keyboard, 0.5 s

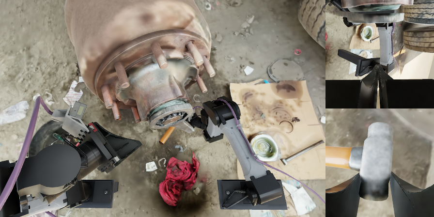R 49 1010 302, -79 41 46, 49 -2 87, 41. L -98 413 65, 54 57 62, 58 -78 21, 0. Camera 1060, -7 94 34, 100 7 0

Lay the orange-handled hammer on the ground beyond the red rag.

R> d7 f35 s22 k4 e1 l2 x41
